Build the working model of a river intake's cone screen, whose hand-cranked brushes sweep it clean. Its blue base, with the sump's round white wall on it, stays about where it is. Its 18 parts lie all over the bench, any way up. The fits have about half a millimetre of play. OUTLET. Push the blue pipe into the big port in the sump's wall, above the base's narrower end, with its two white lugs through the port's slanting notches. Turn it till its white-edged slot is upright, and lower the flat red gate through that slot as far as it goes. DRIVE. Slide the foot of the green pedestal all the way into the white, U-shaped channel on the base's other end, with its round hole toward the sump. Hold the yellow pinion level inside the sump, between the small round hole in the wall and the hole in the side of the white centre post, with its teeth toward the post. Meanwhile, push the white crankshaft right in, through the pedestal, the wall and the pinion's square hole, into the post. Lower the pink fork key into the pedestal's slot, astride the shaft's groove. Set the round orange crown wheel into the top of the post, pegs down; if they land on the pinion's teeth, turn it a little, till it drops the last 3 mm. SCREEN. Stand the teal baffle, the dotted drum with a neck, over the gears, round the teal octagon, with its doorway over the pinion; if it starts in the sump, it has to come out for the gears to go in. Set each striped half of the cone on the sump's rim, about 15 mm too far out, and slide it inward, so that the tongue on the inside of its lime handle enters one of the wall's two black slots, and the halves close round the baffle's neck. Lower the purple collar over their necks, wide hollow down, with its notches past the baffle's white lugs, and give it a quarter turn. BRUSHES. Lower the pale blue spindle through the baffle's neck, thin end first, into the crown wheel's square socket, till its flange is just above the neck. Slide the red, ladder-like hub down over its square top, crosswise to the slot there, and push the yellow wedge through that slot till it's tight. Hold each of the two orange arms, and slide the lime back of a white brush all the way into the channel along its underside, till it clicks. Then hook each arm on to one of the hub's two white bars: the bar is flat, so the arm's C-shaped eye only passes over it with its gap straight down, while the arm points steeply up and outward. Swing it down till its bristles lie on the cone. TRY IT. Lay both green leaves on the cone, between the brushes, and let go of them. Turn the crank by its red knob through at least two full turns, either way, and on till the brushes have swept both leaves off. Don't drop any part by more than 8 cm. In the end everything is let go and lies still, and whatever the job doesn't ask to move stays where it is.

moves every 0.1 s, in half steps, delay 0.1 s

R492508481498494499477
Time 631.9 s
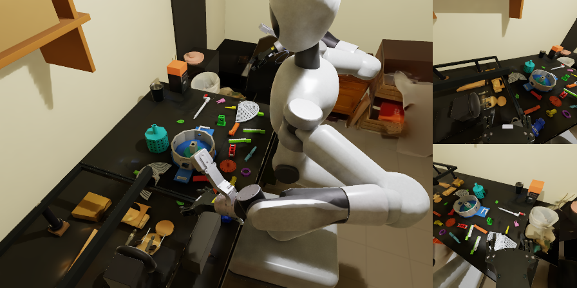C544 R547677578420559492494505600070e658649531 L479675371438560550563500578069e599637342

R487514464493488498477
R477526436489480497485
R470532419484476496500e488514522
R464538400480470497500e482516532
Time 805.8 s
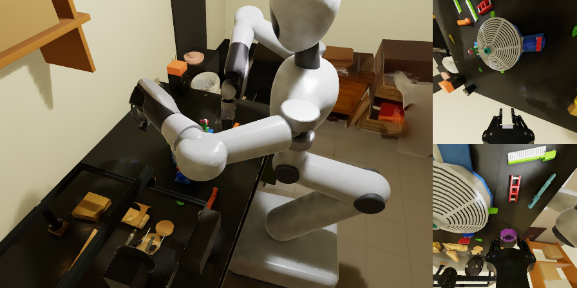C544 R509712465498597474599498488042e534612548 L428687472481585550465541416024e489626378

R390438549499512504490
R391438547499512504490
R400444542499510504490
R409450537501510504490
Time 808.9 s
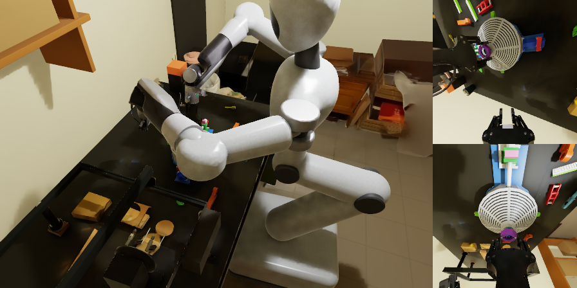C544 R473706482494596473597500475042e533610546 L428687472481585550465541416024e489626378

R501510502
R501510502
R501510502
R501508502
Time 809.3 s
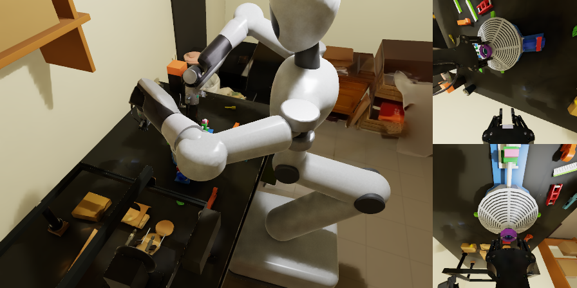C544 R473707482493596473597500475042e533611546 L428687472481585550465541416024e489626378

R499508502
R499508502
R501510504
R501510502
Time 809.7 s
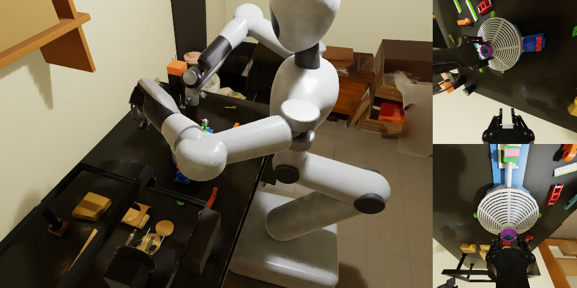C544 R473708482494596473597500475042e532611545 L428687472481585550465541416024e489626378

R501510502
R501506502
R501506502
R501510502
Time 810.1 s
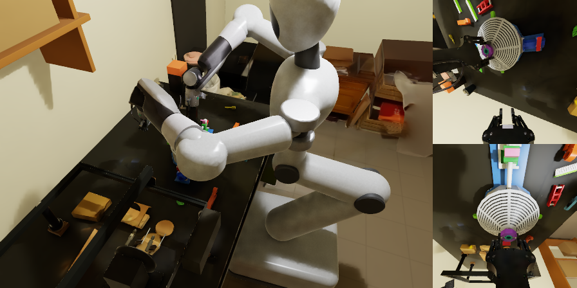C544 R473709482494596473597500475042e532612545 L428687472481585550465541416024e489626378

R501512502
R499510502
R499508502
R501506502
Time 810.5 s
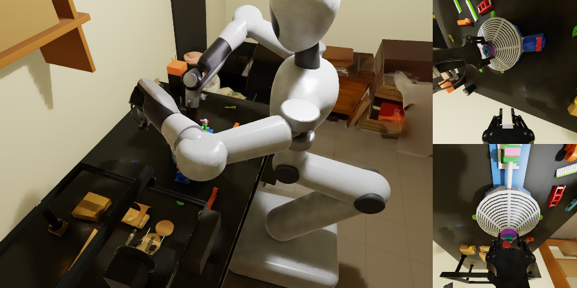C544 R473711482494596473597500475042e532613546 L428687472481585550465541416024e489626378

R501506502
R501506502
R501506502
R501506502
R501506502
R501506502
R501506502
R501506502
R501502502500516500490
R500500500500530500490
R500500500498534501490
R500500500498534501490
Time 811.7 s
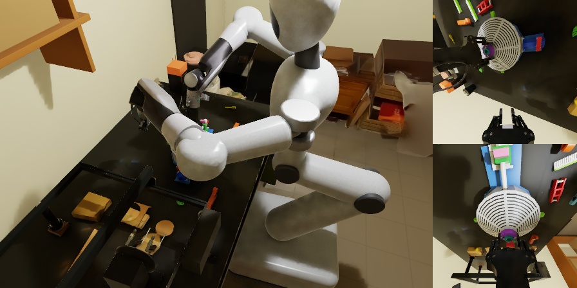C544 R472711482489596475592500461042e532615547 L428687472481585550465541416024e489626378

R500500500500534500490
R502500499500534500490
R502500499498534501490
R500502500498534499490e501500502
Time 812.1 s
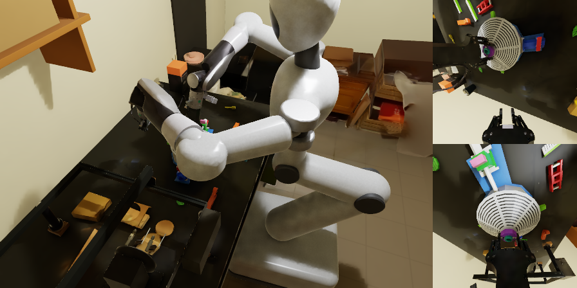C544 R472710483483596479579500438042e533620550 L428687472481585550465541416024e489626378

R500502500499534498490e498484492
R500500500502532499490
R500500500500532500490
R500500500500532500490
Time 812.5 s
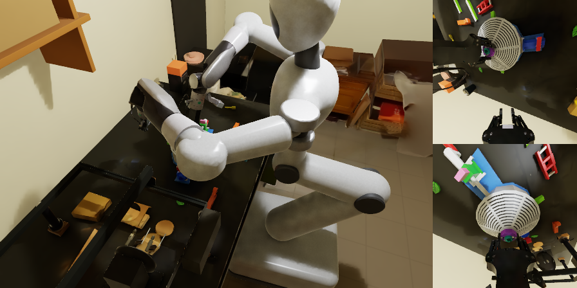C544 R471710483479596483560499420042e533620550 L428687472481585550465541416024e489626378

R500500500501532502490
R500500500501534502490
R500500500500534500490
R502500499502532499490
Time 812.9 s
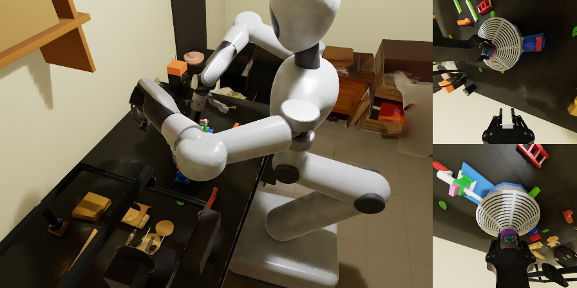C544 R471710483474596489537499407042e533619549 L428687472481585550465541416024e489626378

R502500499502532499490
R500500500500532500490
R499500498500534500490
R499500498500534500490e493516492
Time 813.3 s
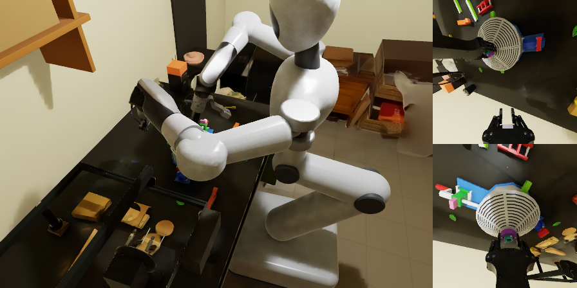C544 R471711484473596496512500401042e531618547 L428687472481585550465541416024e489626378

R499500498500532500490e493516492
R501502498498534501490
R500500500500534500490
R501500498500534500490
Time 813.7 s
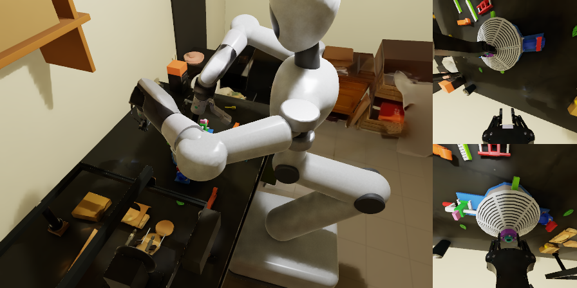C544 R471711485473596504486500401042e530620545 L428687472481585550465541416024e489626378

R499500498498518501490
Re498486492
R501500496e498486494
hold
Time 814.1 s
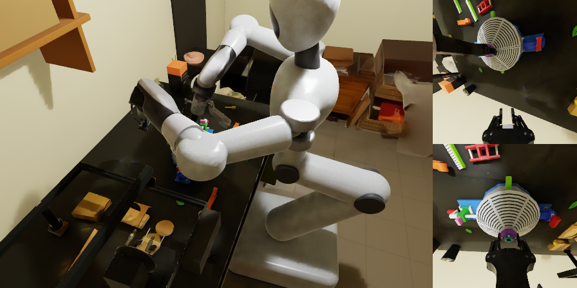C544 R471711485474596506474499403042e529620543 L428687472481585550465541416024e489626378

hold
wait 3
R499500498500500500514
R500500500500500500513
R500500500500500500511
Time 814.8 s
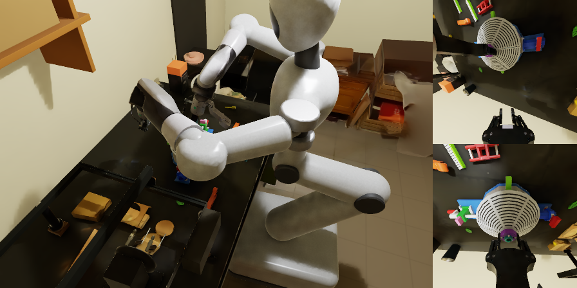C544 R471711485473596506474499403046e529619543 L428687472481585550465541416024e489626378

Re501486496
Re501486496
hold
hold
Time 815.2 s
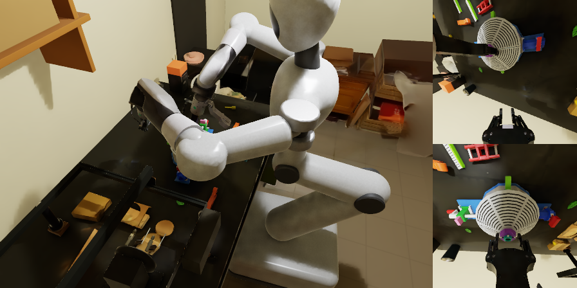C544 R471710485473596506474499403053e529618542 L428687472481585550465541416024e489626377

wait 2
R504482499 L516508499500496494500
R509464495 L534516500500492487500
R513442496 L562530498501486477500
R516432497498500501500 L580538495501482468500
